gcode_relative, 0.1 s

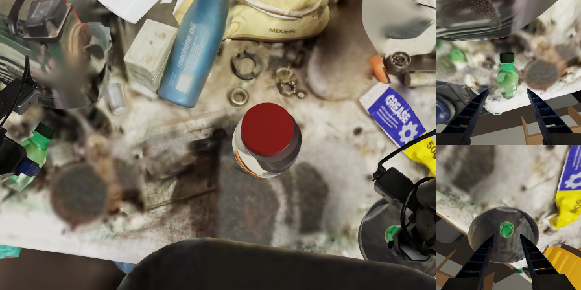R 229 -307 66, 1 -1 -100, 76 -64 1, 57. L 264 380 84, 2 -1 -100, -37 -93 0, 85. Camera 130 5 928, 23 3 -97, 13 -99 0

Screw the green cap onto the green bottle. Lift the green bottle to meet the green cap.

T1 G91 G1 X-0.3 Y0.1 Z-1.9 A0.0 B0.0 C0.0 S55.8
T2 G91 G1 X-0.1 Y0.5 Z-2.1 A0.0 B0.0 C0.2 S84.6
